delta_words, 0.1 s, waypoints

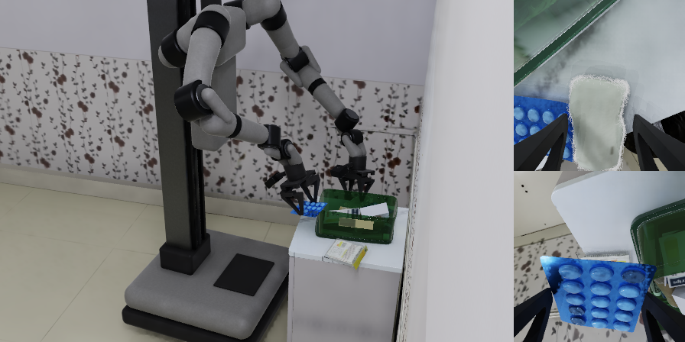R 145 961 1578, 32 92 -21, 56 0 83, 73. L 320 1056 1793, -4 95 -32, -67 21 71, 54. Base. Camera 1091, 0 47 88, 100 0 0

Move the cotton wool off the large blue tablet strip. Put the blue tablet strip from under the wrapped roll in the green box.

R right 1 tipright 1 close 4 L right 6 up 37 away 5 ccw 4 open 12 B500500500
